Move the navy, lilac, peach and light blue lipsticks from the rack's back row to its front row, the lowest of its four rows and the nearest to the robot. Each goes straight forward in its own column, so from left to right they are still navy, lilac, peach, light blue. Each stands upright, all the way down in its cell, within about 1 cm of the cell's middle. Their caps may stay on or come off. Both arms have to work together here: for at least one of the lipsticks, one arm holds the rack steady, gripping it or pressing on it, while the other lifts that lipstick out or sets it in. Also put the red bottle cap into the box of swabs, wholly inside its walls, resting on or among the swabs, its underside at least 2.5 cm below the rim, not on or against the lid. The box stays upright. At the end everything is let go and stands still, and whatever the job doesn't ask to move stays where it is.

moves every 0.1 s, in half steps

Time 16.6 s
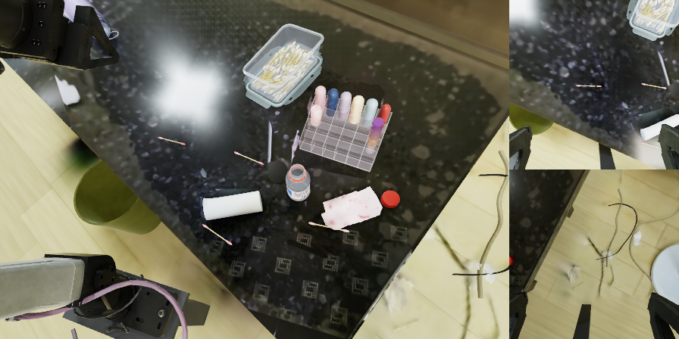C562 R600565279511590542596501473090 L432566333514589543595499470090

R489510509505488493493 L518508503501508502500
R480520520513478487493 L536516506500518503500
R465532532522458474483 L565530509500532506489
R453530547534444463487 L587540510499544508489
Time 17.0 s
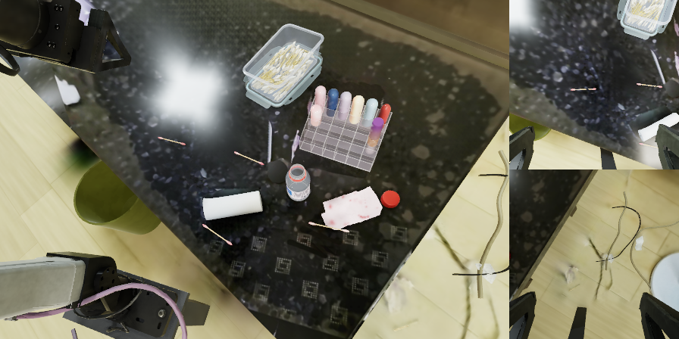C562 R596572281510589545599497484074 L438568333517589542592500461083

R451526560542434457480 L598548514501550510486
R453522571548430455487 L599548519501550510492
R453518578551428452480 L599544521503550510488
R449516582552426453487 L599544521503552510492
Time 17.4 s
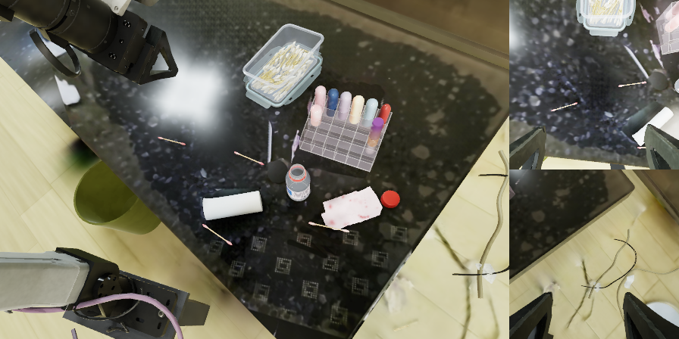C562 R588583287507579561596479516049 L455575335524591535578503438067

R446512582554424452480 L599546519503552510488
R444506583557424452487 L599546519503554510492
R440506581557422452480 L601544517505554509488
R436502580558422454487 L604540518505556506492
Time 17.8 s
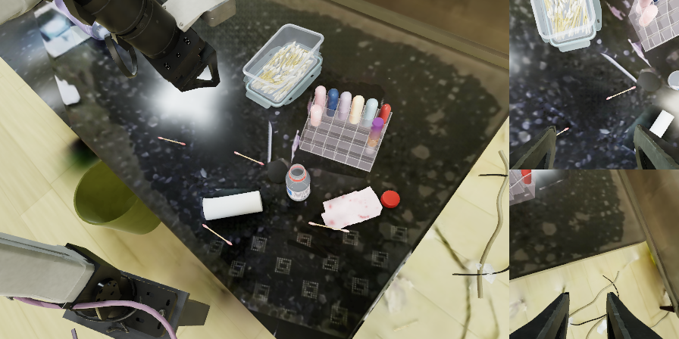C562 R581592294498568573582460540027 L468584337526592528562506422055

R433502579558420454481 L608532519507556505488
R432506578558420454488 L610528520505556503492
R431508573558420454485 L612530516505558503491
R429506570558418454492 L610532512504558505495
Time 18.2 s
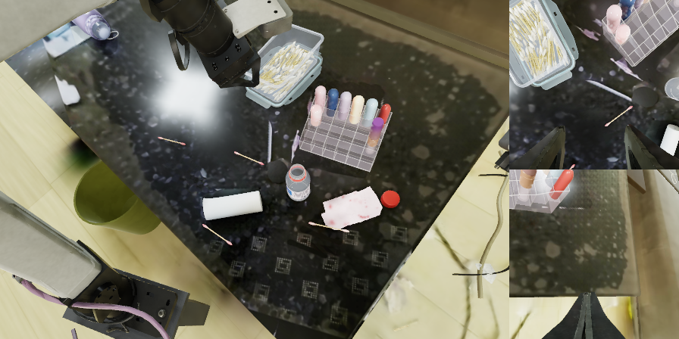C562 R571602305478554581550435557000 L487591340529593521535510407040

R426506567560418453500 L610534510502558506500
R423506564561418454500 L609536508501558504500
R424510559559418456500 L606538505500560506500
R424514556558418457500 L601542499496560508500
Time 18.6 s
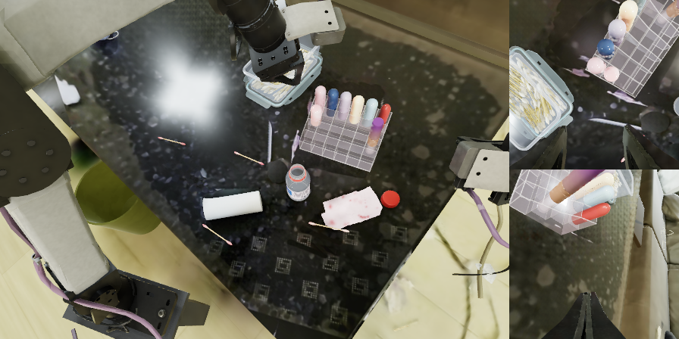C562 R563609313459547579518420557000 L502597344531594516512512402039

R427506556556420458500 L594542494495558509500
R430500556557424460500 L586544488495556509500
R442494543548436467500 L563538481492546509500
R453498529539450475500 L543530480492536509500
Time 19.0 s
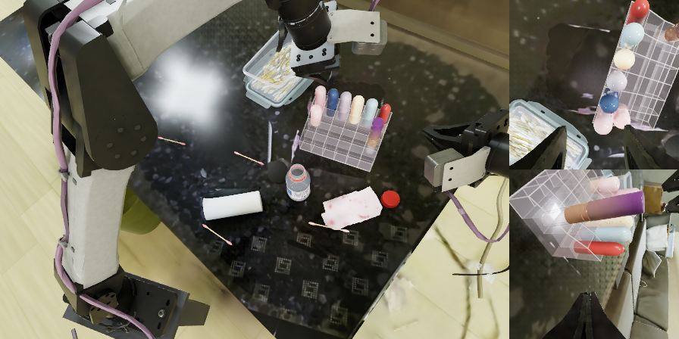C562 R553615321440540569482409537000 L519603347532594509485515402039

R469494513526466484500 L518518477491524508500
R477494504515478493500 L504512476490516506500
R484492500509486498500 L497510474490510506500
R487492500506490500500 L499510477491508505500
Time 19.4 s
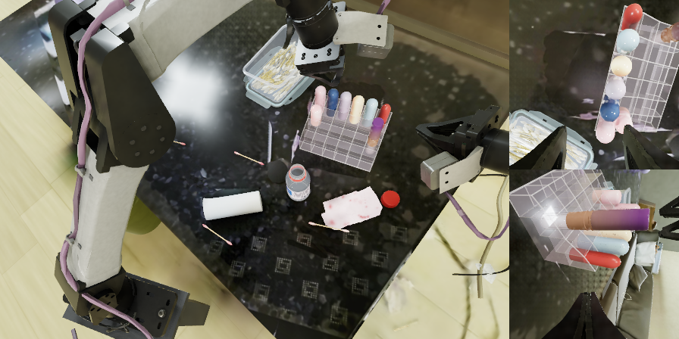C562 R551615322436538567474408529000 L521603347531595507479514403039

R488494502504492502500 L500514479490506503500
R488494502501492502500 L502514480491506502500
R490494503501494502500 L503512482491504502500
R493496501 L503506487
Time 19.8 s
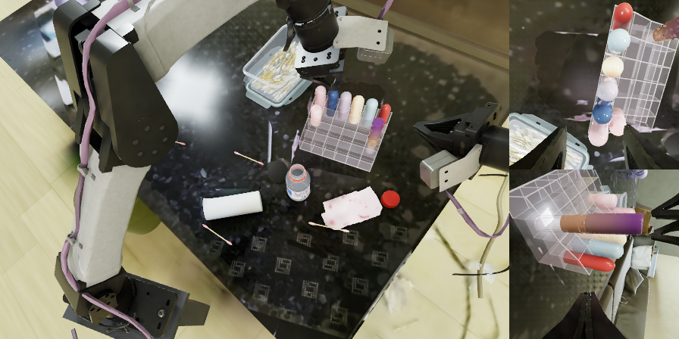C562 R550613323434537566474407526000 L521605345530595504476511403039

R496502498 L501504492
R500506497
R500506497
R502504499
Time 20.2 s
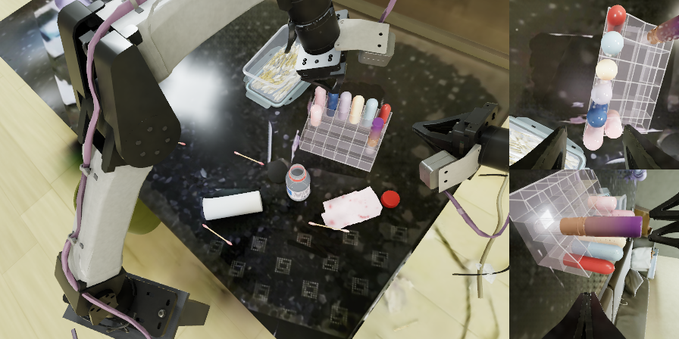C562 R550614323433537565474407526000 L521605344530595502476510403039

hold
hold
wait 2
R486502512 L498510504498504501500
R470506523 L496522508495510504500
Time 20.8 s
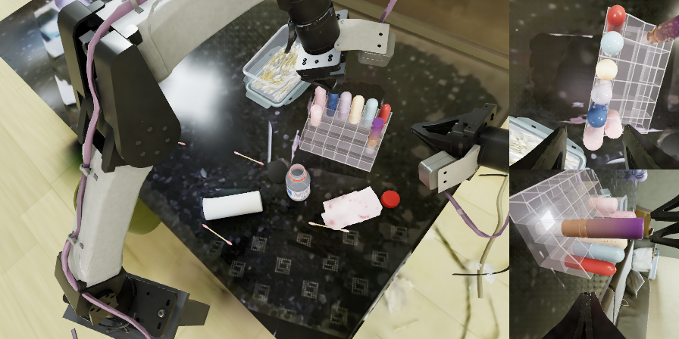C562 R549614323433537564474407527000 L521605344530595502475509404039

R457506536 L497536505491508505500
R456504544 L498546504488506507500
R465506545504508499500 L494548500486504509500
R469512541504510499500 L494540502490502506500
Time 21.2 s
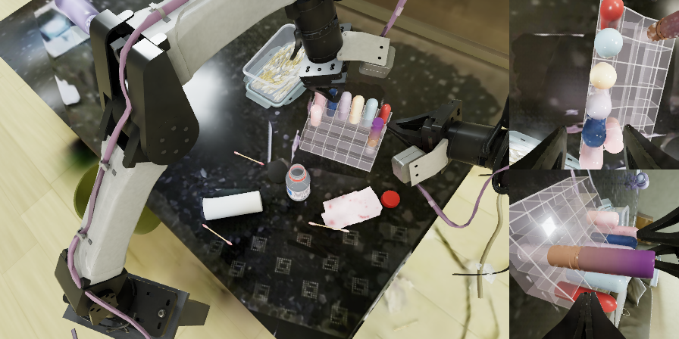C562 R540617327431538561473408527000 L522612343527596496471504404039

R480518532503510500500 L491530502491500505500
R488518529503510500500 L491522502494500502500
R501520517500510500500 L491518505
R508522506496510498500 L491518505
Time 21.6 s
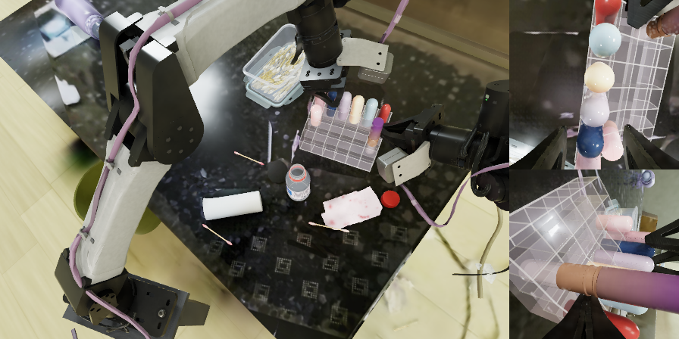C562 R537622329432539562473408529000 L522614343525596493470501405039

R512524498493510498500 L494518505
R512524498493510498500 L495514507
R513532494489510496500 L496508508
R515538490486510496500 L496508508
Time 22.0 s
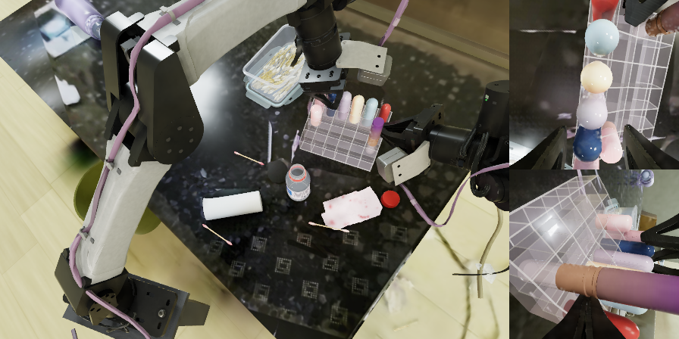C562 R537622329432539562473408529000 L521615343525597493470501405039

R515544487485510497500 L496508508
R516548484483510496500 L496508508
R516554482481510495500 L495508507
R518560477478510495500 L497508505
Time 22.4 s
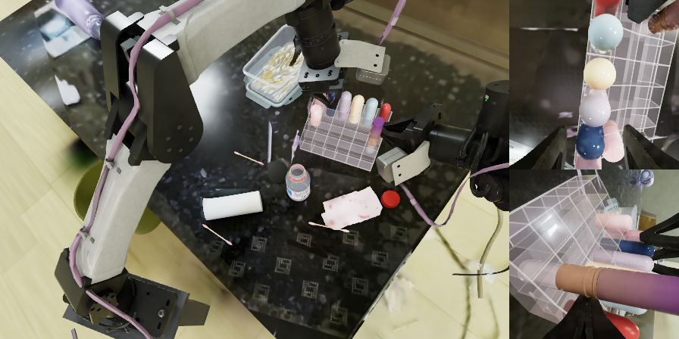C562 R537622329432539562473408528000 L521616344525596493471501404039

R519562476475510495500 L498506501
R516562476476510496500 L500506500
R516562476476510496500 L500506497
R513560476478510495500 L500504497
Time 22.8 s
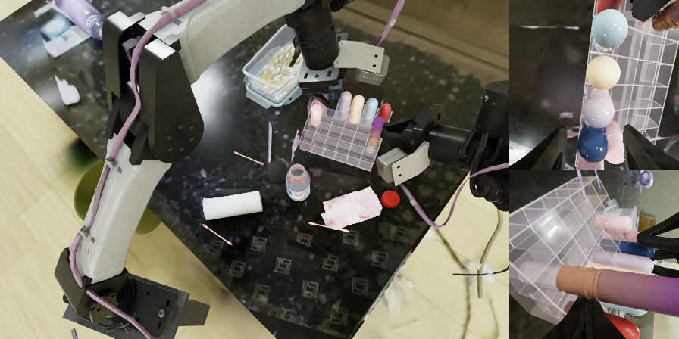C562 R537622329431538562473408528000 L521617344525596493471500404039

R516560476476510494500
R516560476475510495500
R518560477475512495500
R516556479478510495500
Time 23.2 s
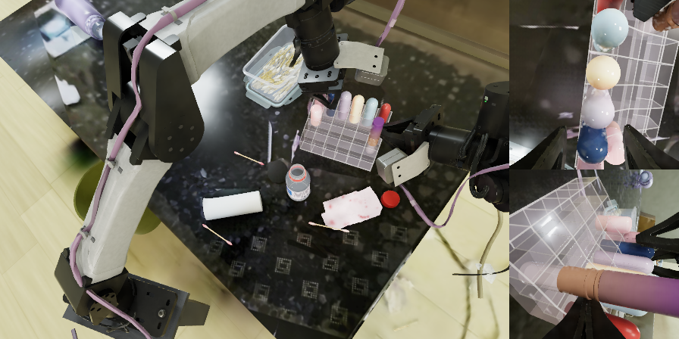C562 R537622329431538562473408528000 L521617344525597493471500404039

R516556479478510495500
R516556479478510495500
R516556479478510495500
R516556479478510495500
R516556479478510495500 L500496500
R516556479478510495500
R516556479478510495500
R516556479476510494500
R516556479476510494500
R516556479476510494500
R516556479476510494500
R516556479476510494500
R516556479476510494500
R516556479476510494500
R516556479476510494500
R516556479476510494500
R516556479476510494500
R516556479476510494500
R516556479476510494500 L501496502500498500471
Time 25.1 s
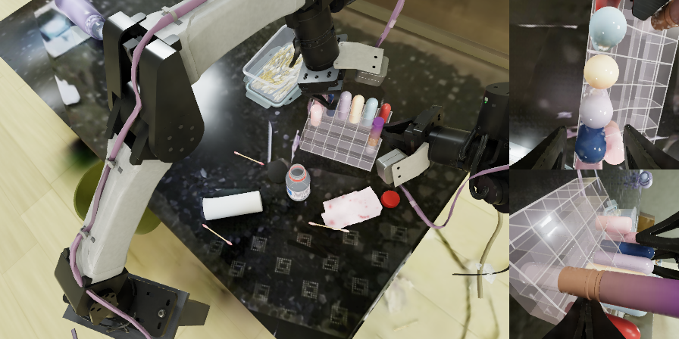C562 R537622329431538562473408527000 L521617344525597492471500404033

R516556479476510494500 L501496502500498500471
R516556479476510494500 L501498502500500500484
R516556479478510495500 L500504500500500500491
R516556479478510495500 L500506500500500500491
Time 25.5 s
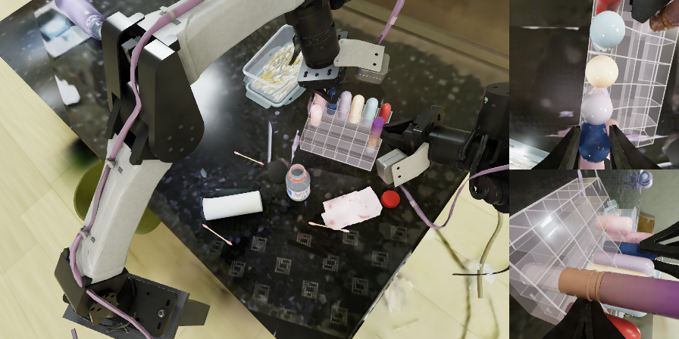C562 R537622329431538562473408527000 L521616344525596493471500404019

R515556480478510495500 L500506500498500501491
R516556479476510494500 L500500500
R516556479476510494500 L500494500500500500490
R515556480478510495500 L499488498
R515556480478510495500 L499484498
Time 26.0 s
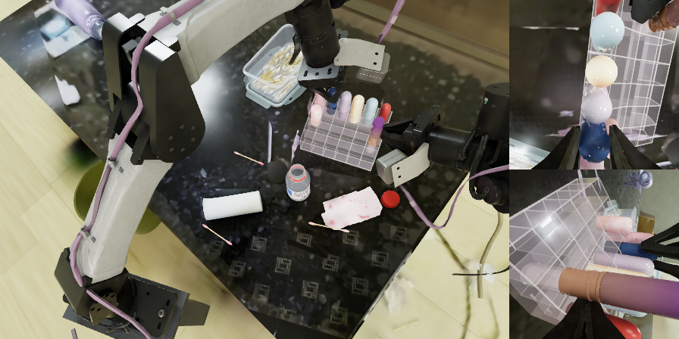C562 R537622329431538562473408527000 L521615344525597493471500404019

R515556480478510495500 L500478500
R515554480476510494500 L500476500502500499490
R515554480476510494500 L499490498
R516554479476510494500 L497496497501500502490
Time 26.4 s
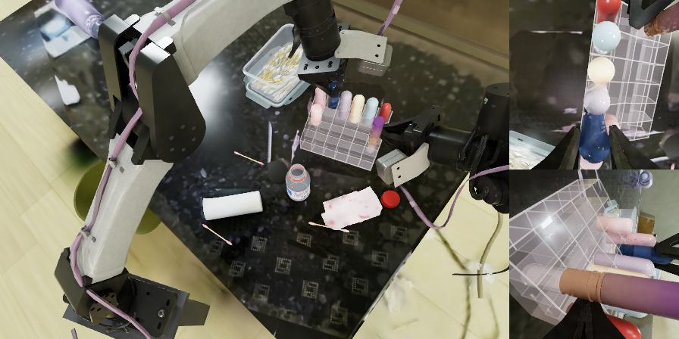C562 R537622329431538562473408527000 L521612344526596494471502404019

R517554480478510495500 L497490497
R517554480478510495500 L496484498504500499490
R515554480478510495500 L495478497
R515554480478510495500 L494474500506498498490
R515554480478510495500 L497458500509498495490
R515554480478510495500 L496456501509498495490
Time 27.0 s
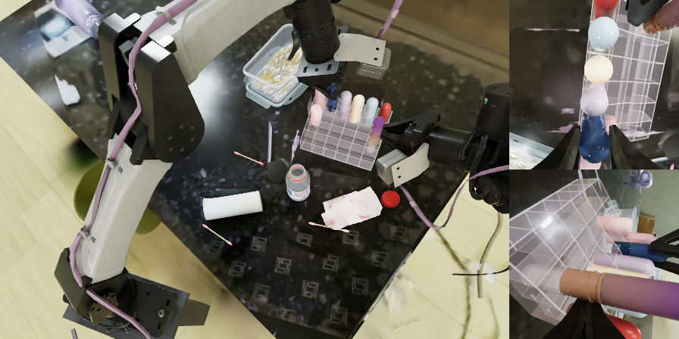C562 R537622329431538562473408527000 L521612344526596493471501404019

R515554480478510495500 L496456501509498495490
R515554480478510495500 L496462501507498496490
R515554480478510495500 L496468501509498498490
R515554480478510495500 L497470503509498498490
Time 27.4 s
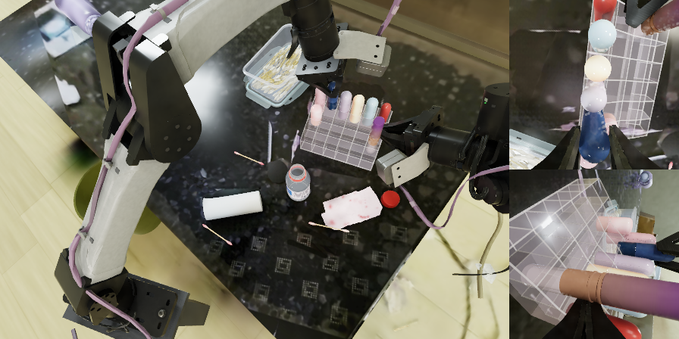C562 R537622329431538562473408527000 L520611344526596494471502404019

R515554480478510495500 L497468503507498496490
R515554480478510495500 L498470501507498496490
R515554480478510495500 L498480501
R515554480478510495500 L501494502
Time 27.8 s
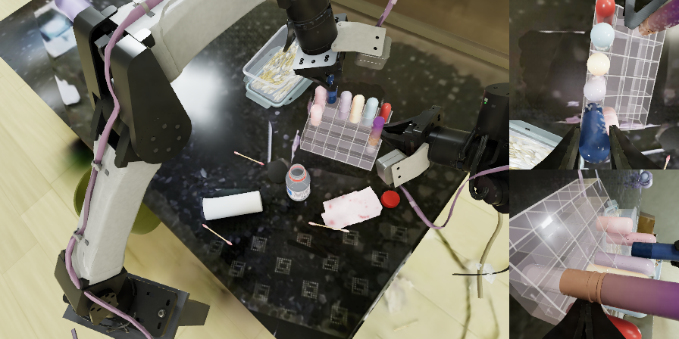C562 R537622329431538562473408527000 L520607344528596497472505404019

R515554480478510495500 L504504502
R515554480478510495500 L503508500
R515554480478510495500 L503508500
R515554480478510495500 L503508500
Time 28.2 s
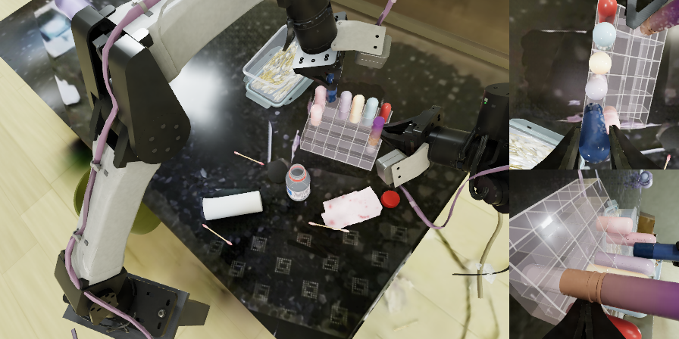C562 R537622329431538562473408527000 L520606344528596498472506404019

R515554480478510495500 L502508499
R515554480478510495500 L502508499
R515554480478510495500 L502508499
R515554480478510495500 L500508500
R515554480478510495500 L500508500
R515554480478510495500 L500508500
R515554480478510495500 L500508500
R515554480478510495500 L500508500
R515554480478510495500 L500506500
R515554480478510495500 L500506500
R515554480478510495500 L500506500
R515554480478510495500 L500504500
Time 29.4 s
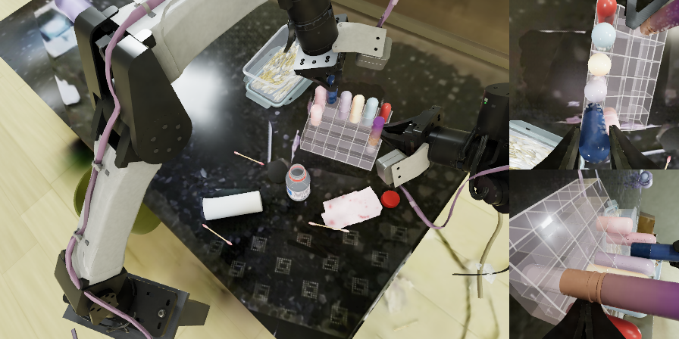C562 R537622329431538562473408527000 L520607344527596497472505404019

R515554480478510495500
R515554480478510495500
R515554480478510495500
R515554480478510495500 L499498490498502501490
R515554480478510495500 L497498481
R515554480478510495500 L487506459493510504490
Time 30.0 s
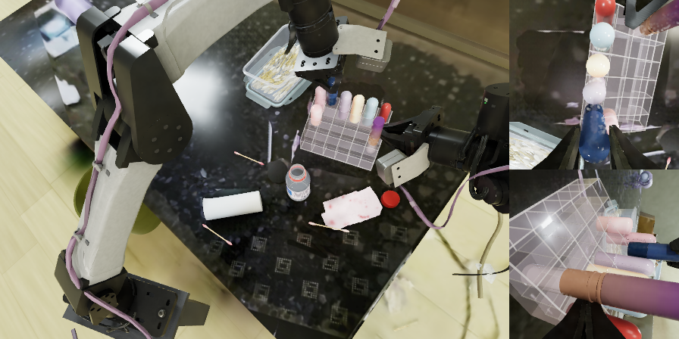C562 R537622329431538562473408527000 L520609343526596496471504404019

R515554480478510495500 L477508444490516506490
R515554480478510495500 L478492448491516502490
R515554480476510494500 L478500446491518505490
R515554480478510495500 L479506450491518505490
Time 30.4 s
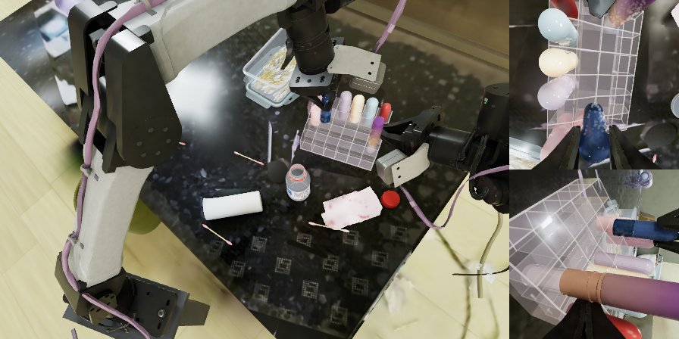C562 R537622329431538562473408527000 L517613336521597490466498406019

R517554480478510495500 L482496457494516502490
R517554480478510495500 L485484466499514498490
R515554480478510495500 L490482472497514497490
R515554480478510495500 L492476481500510494490
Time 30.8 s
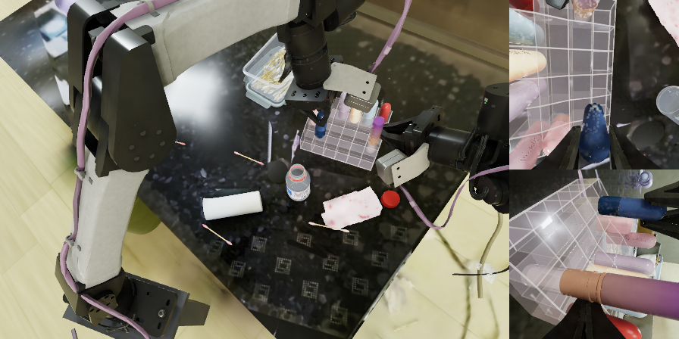C562 R537622329431538562473408527000 L515616332518597486461494408019

R515554480478510495500 L494480484500508494490
R515554480478510495500 L493484482499506496490
R515554480478510495500 L493490482499506496490
R515554480478510495500 L493496480499506498490
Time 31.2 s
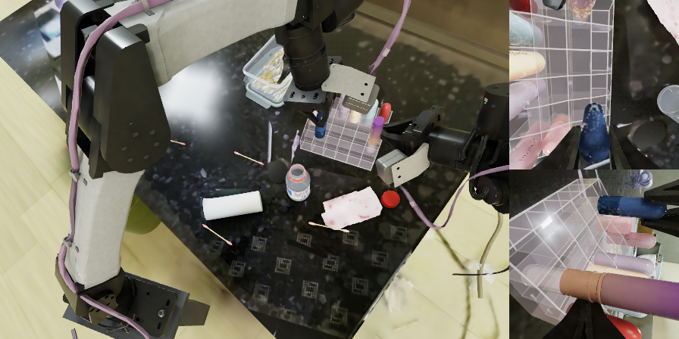C562 R537622329431538562473408527000 L514616332519597487460496409019

R516554479478510495500 L493494480497506500490
R515554480478510495500 L495494481497506500490
R515554480478510495500 L495494481496506501490
R515554480478510495500 L495494481496506501490
R515554480478510495500 L495494481496504501490
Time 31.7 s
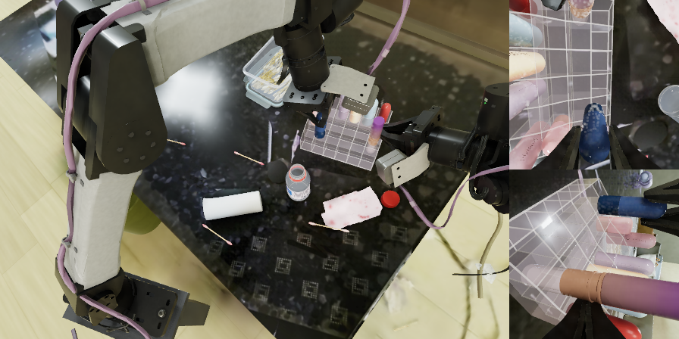C562 R537622329431538562473408527000 L514616332520597487459496409019

R515554480478510495500 L495494481496504501490
R515554480478510495500 L493494482
R515554480478510495500 L493494482
R515554480478510495500 L493494482
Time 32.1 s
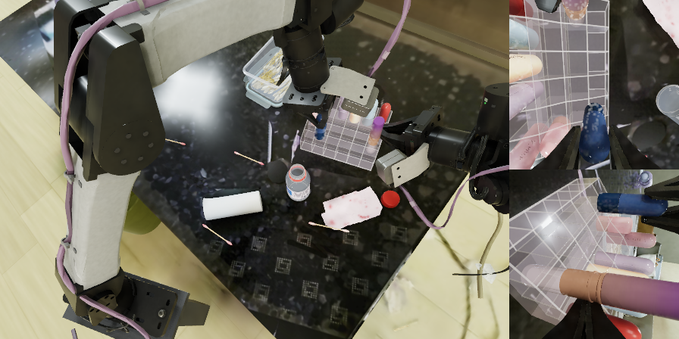C562 R537622329431538562473408527000 L514616330519597486458495410019

R515554480478510495500 L494496487
R515554480478510495500 L497492500
R515554480476510494500 L502488514503498495490
R515554480476510494500 L503488516506498495490
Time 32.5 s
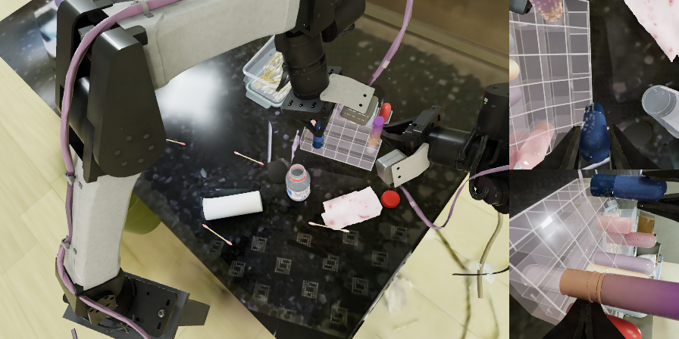C562 R537622329431538562473408527000 L513617327517597482457491410019

R517554480478510495500 L504488515506498495490
R517554480478510495500 L506488513506500495490
R515554480478510495500 L506490513505500496490
R515554480478510495500 L505494512
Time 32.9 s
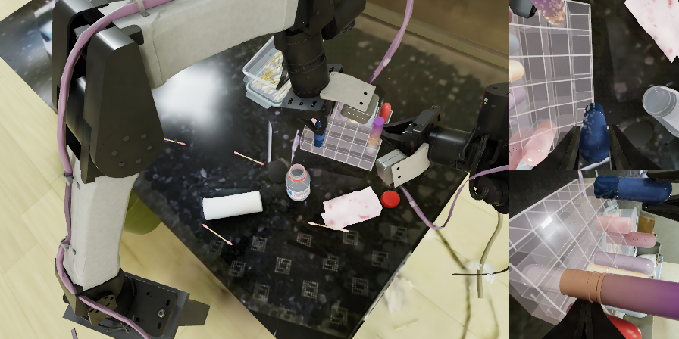C562 R537622329431538562473408527000 L514616327518597483456493410019

R515554480478510495500 L503496510
R515554480478510495500 L501500507
R515554480478510495500 L500502506
R515554480478510495500 L501502504
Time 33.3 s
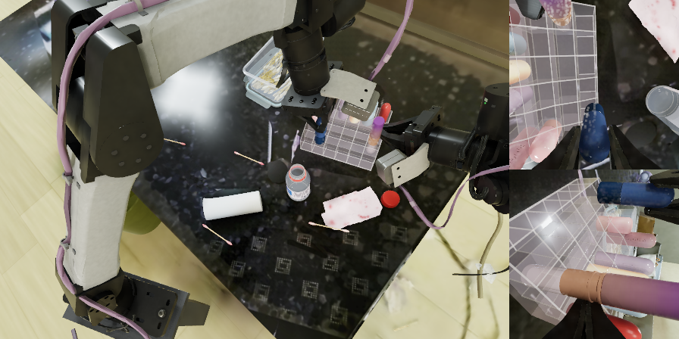C562 R537622329431538562473408527000 L514616328519597484456494410019

R515554480476510494500
R515554480476510494500
R515554480478510495500 L499506498
R517554480478510495500 L499506498
R517554480478510495500 L499506498
R515554480478510495500 L496506501
R515554480478510495500 L493506504
R515554480478510495500 L493506504
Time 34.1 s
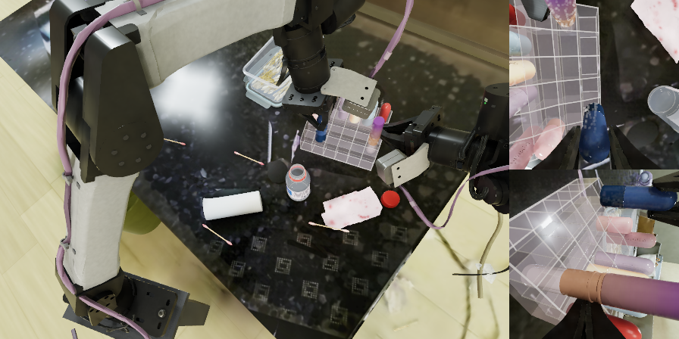C562 R537622329431538562473408527000 L514615329520597485456495410019

R516554482478510495500 L494506502
R515554480478510495500 L496506501
R515554480478510495500 L496506498
R515554480478510495500 L496506498
R516554479478510495500 L496506498
R515554480478510495500 L496506498
R515554480478510495500 L496506498
R515554480478510495500 L497506500
R515554480478510495500 L496506498
R516554482476510494500 L496506498
R515554480478510495500 L496506498
R515554480478510495500 L497504497
R515554480478510495500 L497504497
R515554480478510495500 L497504497
R515554480478510495500 L499504498
R515554480478510495500 L499504498
R515554480478510495500 L499504498
R515554480478510495500 L500504500
R515554480478510495500 L500504500
R515554480476510494500
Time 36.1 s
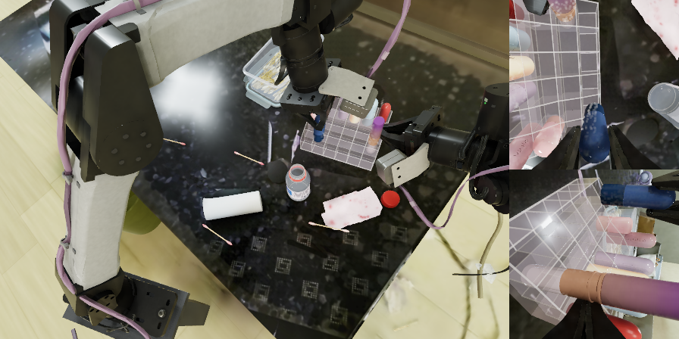C562 R537622329431538562473408527000 L513615329519597485456494410019

R515554480476510494500
R516554479478510495500
R517554480478510495500
R517554480476510494500
R515554480478510495500 L504502499502500499490
R515554480478510495500 L508506501
R515554480478510495500 L510510502503500497490
R515554480478510495500 L511514504
